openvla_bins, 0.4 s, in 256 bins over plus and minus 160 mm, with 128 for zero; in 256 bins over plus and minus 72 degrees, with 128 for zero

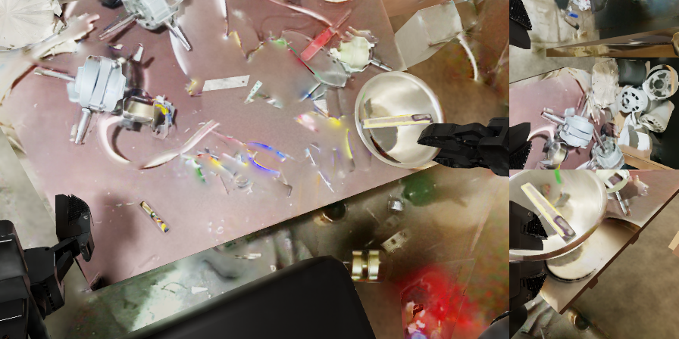R 303 -42 928, -59 -7 81, 62 60 50, 12. L -286 36 655, -31 -63 72, 95 -19 25, 82. Camera 863, 23 -22 -95

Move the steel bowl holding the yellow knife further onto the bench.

62 152 107 128 129 130 0 128 128 128 128 128 128 255
